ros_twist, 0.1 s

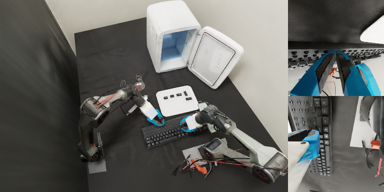R 144 -204 53, 9 7 -99, -96 -27 -11, 13. L 173 -76 31, -40 -56 -73, 64 -74 22, 0. Camera -135 26 955, 48 0 -88, -2 -100 -2

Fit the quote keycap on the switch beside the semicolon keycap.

right_twist: {linear: {x: 0.003, y: -0.002, z: -0.004}, angular: {x: 0.00, y: 0.00, z: 0.00}}
right_gripper: {position: 0.008}
left_twist: {linear: {x: 0.000, y: 0.000, z: 0.000}, angular: {x: 0.00, y: 0.00, z: 0.00}}
left_gripper: {position: 0.000}
